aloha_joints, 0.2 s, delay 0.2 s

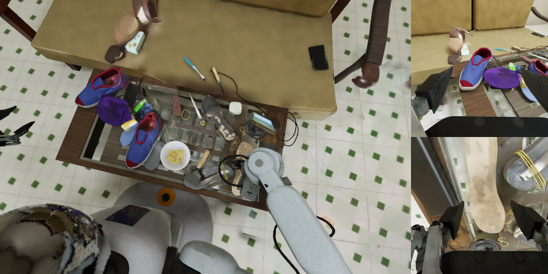R joints -59 -30 31 129 0 40 -61, 303 -321 161, 7 -2 -100, 16 99 -1, 66. L joints 123 -55 -121 -120 -67 35 55, 294 456 330, 89 -36 -29, -36 -93 4, 92. Camera 201 -183 945, 24 5 -97, 23 -97 0
[2.151, -0.964, -2.105, -2.100, -1.175, 0.611, 0.955, 1.00, -1.033, -0.525, 0.543, 2.252, 0.003, 0.704, -1.062, 0.71]

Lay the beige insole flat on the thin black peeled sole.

[2.151, -0.964, -2.105, -2.100, -1.175, 0.611, 0.955, 1.00, -1.002, -0.494, 0.515, 2.249, -0.022, 0.746, -1.073, 0.72]
